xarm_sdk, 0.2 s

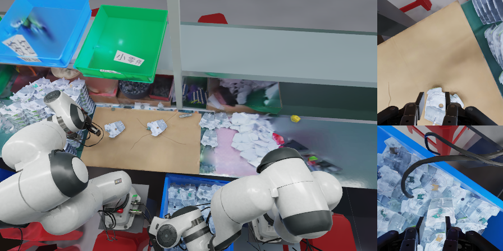R -120 91 67, 1 0 -100, 85 53 0, 35. L 313 563 151, -3 -7 -100, 45 89 -8, 34. Camera -49 31 1155, 40 3 -91, 8 -100 0
right.set_servo_cartesian([-120.0, 90.7, 67.1, 179.8, 0.3, 122.1])
right.set_gripper_position(331)
left.set_servo_cartesian([313.5, 562.8, 150.7, -175.6, 0.0, 153.1])
left.set_gripper_position(327)

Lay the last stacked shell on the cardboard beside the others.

right.set_servo_cartesian([-120.0, 90.7, 67.0, 179.9, 0.3, 122.1])
right.set_gripper_position(328)
left.set_servo_cartesian([247.7, 613.4, 169.8, -177.4, -1.1, 159.1])
left.set_gripper_position(324)
